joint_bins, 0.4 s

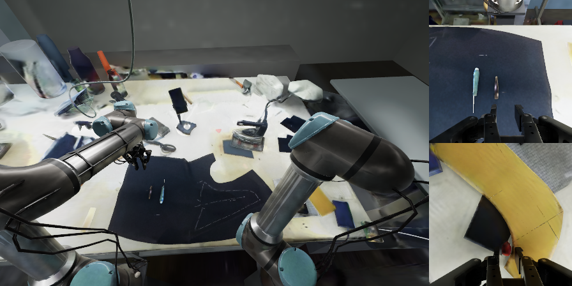R joints 42 -65 108 -133 -90 -16, 476 -638 34, 0 0 -100, 53 85 -1, 27. L joints 75 -77 101 -94 -96 -14, 463 287 144, -38 0 -93, 0 100 0, 32. Camera -51 -59 907, 65 -3 -76, -6 -100 -1

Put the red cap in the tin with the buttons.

128 129 129 126 128 128 83 128 128 128 128 128 128 92
